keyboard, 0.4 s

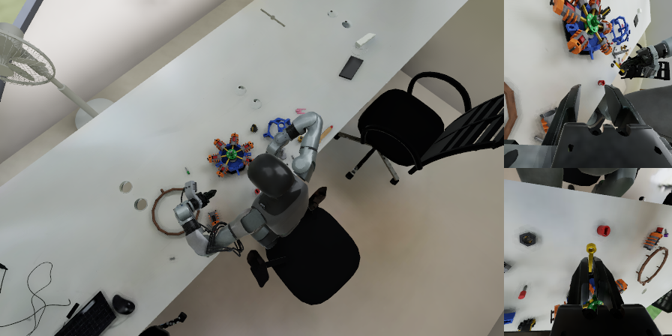R 50 1143 340, -21 92 -34, -67 -38 -64, 5. L -182 1084 233, 54 62 57, 73 -68 5, 35. Camera 1235, -1 95 30, 100 1 0

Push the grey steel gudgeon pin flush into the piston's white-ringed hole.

R> a6 r5 s16 k18 e17 l4 x5
